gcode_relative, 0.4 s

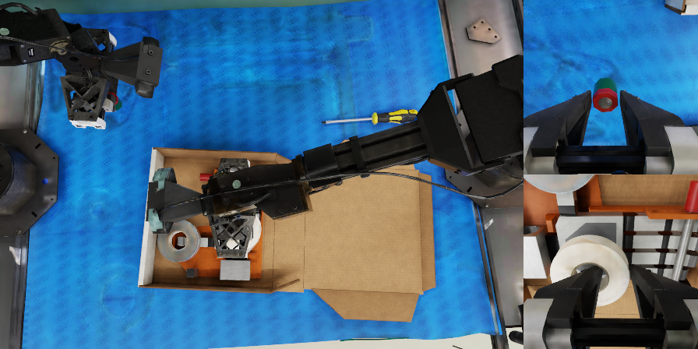R -91 29 67, 1 -1 -100, 100 -8 1, 25. L 119 239 105, -1 1 -100, -99 10 1, 23. Camera -170 -7 771, 20 -1 -98, -6 -100 0

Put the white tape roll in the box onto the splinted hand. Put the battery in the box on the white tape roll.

T1 G91 G1 X-0.9 Y3.4 Z-11.5 A-0.1 B-0.1 C-0.4 S0.0
T2 G91 G1 X0.0 Y0.0 Z0.0 A0.0 B0.0 C0.0 S0.0
